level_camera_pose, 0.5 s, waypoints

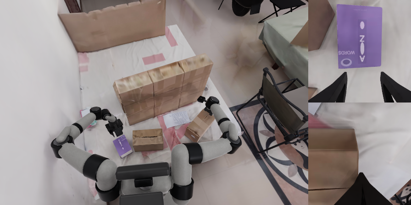R 373 1092 608, 3 100 8, 66 -8 74, 0. L -277 1087 443, 8 93 -37, -85 -12 -50, 45. Camera 1228, -2 84 54, 100 2 0
R593773402503600508566492574000 L431772361508593463415488450045

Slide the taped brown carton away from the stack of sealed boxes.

R585775391502600506565494576000 L459756362523593473416505446045
